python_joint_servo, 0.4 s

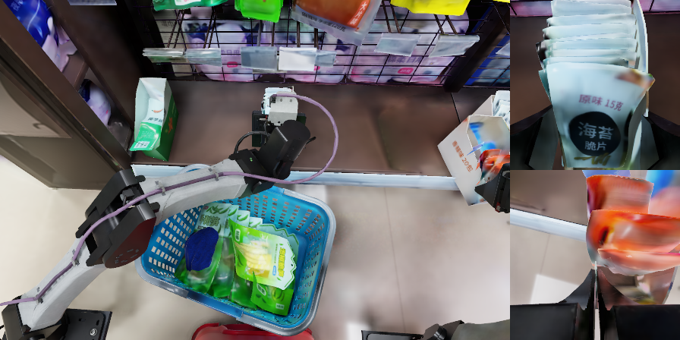R joints -42 102 58 -15 -42 -42, 349 -551 61, 73 24 -64, 26 -96 -7, 1. L joints -53 150 121 4 -50 -19, 490 -75 78, 96 0 -28, -1 -100 -2, 68. Camera 37 -68 710, 46 6 -89, 7 -100 -3
right.servo_j([-0.728, 1.781, 1.011, -0.260, -0.726, -0.740])
right.gripper.move(0.001)
left.servo_j([-0.924, 2.619, 2.105, 0.068, -0.874, -0.327])
left.gripper.move(0.068)

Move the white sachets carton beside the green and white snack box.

right.servo_j([-0.707, 1.685, 1.026, -0.350, -0.713, -0.714])
right.gripper.move(0.000)
left.servo_j([-0.920, 2.530, 2.028, 0.067, -0.875, -0.324])
left.gripper.move(0.062)
